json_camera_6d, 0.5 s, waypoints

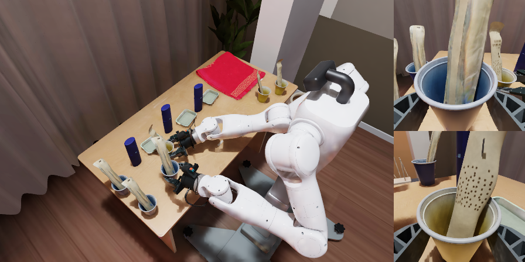R -153 100 1246, -89 45 8, -32 -74 59, 58. L -111 171 1062, -78 -19 60, 56 -65 52, 62. Camera 1082, 0 -62 -78
{"right": {"position": [-0.153, 0.100, 1.246], "rotation": [-0.320, -0.497, -0.806, -0.319, -0.745, 0.586], "gripper": 0.058}, "left": {"position": [-0.111, 0.171, 1.062], "rotation": [-0.285, -0.740, -0.609, 0.556, -0.645, 0.524], "gripper": 0.062}}

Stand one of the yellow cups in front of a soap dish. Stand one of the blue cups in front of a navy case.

{"right": {"position": [-0.153, 0.100, 1.248], "rotation": [-0.322, -0.499, -0.805, -0.310, -0.748, 0.587], "gripper": 0.081}, "left": {"position": [-0.112, 0.170, 1.062], "rotation": [-0.282, -0.740, -0.611, 0.558, -0.644, 0.524], "gripper": 0.048}}
